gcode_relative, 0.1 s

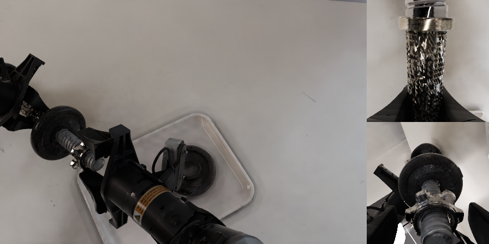R 312 146 114, 54 79 -29, -51 4 -86, 68. L 396 262 63, 16 -41 -90, 82 -45 35, 23. Camera 92 -18 647, 48 5 -88, 11 -99 0

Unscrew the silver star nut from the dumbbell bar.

T1 G91 G1 X-0.3 Y0.7 Z0.3 A-0.1 B-0.4 C0.0 S68.0
T2 G91 G1 X0.0 Y0.0 Z0.0 A0.0 B0.0 C0.0 S0.0
